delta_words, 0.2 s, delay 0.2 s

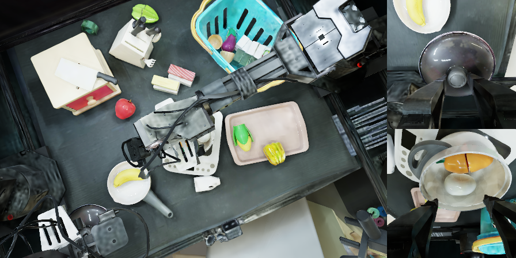R 9 603 63, 33 94 9, -35 4 94, 60. L -222 547 -158, 0 100 0, 41 0 -91, 25. Camera 714, 1 99 12, 100 -1 0

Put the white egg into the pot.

R right 18 up 37 near 23 tipaway 1 cw 1 tipright 1 open 1 L right 0 close 25
